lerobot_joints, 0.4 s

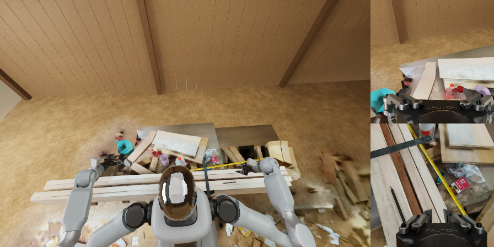R joints -120 27 90 110 16 -15 -76, 293 -423 285, 27 38 -88, 91 -41 10, 24. L joints 130 -28 -104 -113 -66 35 30, 417 457 410, 75 -29 -59, -35 -94 1, 101. Camera -109 -35 1417, 62 -1 -78, -6 -100 -3
{"right_j1.pos": -119.9, "right_j2.pos": 27.0, "right_j3.pos": 89.8, "right_j4.pos": 110.5, "right_j5.pos": 15.8, "right_j6.pos": -15.0, "right_j7.pos": -75.6, "right_grip.pos": 24, "left_j1.pos": 130.4, "left_j2.pos": -28.2, "left_j3.pos": -104.2, "left_j4.pos": -113.0, "left_j5.pos": -65.8, "left_j6.pos": 35.3, "left_j7.pos": 30.1, "left_grip.pos": 100}

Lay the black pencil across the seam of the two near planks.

{"right_j1.pos": -127.7, "right_j2.pos": 24.3, "right_j3.pos": 95.8, "right_j4.pos": 115.0, "right_j5.pos": 11.4, "right_j6.pos": -11.0, "right_j7.pos": -80.5, "right_grip.pos": 23, "left_j1.pos": 130.4, "left_j2.pos": -28.2, "left_j3.pos": -104.2, "left_j4.pos": -113.0, "left_j5.pos": -65.8, "left_j6.pos": 35.3, "left_j7.pos": 30.1, "left_grip.pos": 100}
